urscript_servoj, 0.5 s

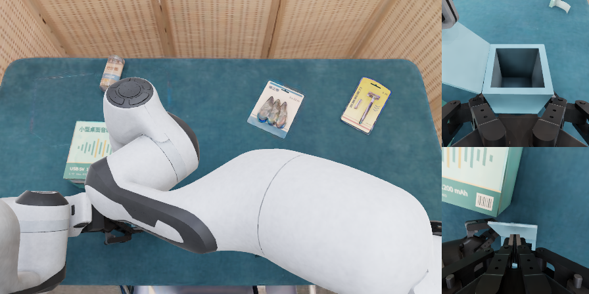R joints 7 29 40 -110 -6 132 -14, 421 211 147, -16 16 -97, 28 -94 -20, 1. L joints -20 12 36 -156 -80 125 118, 355 224 45, 20 -70 -68, -96 -28 0, 66. Camera 243 8 859, 37 2 -93, 8 -100 1
servoj([0.1147, 0.5007, 0.7006, -1.9159, -0.1133, 2.2996, -0.2508]) # right
rq_move(251) # right
servoj([-0.3405, 0.2152, 0.6278, -2.7224, -1.3979, 2.1735, 2.0549]) # left
rq_move(56) # left

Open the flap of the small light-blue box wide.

servoj([0.0055, 0.3104, 0.7530, -2.0918, 0.0182, 2.3369, -0.2002]) # right
rq_move(209) # right
rq_move(0) # left
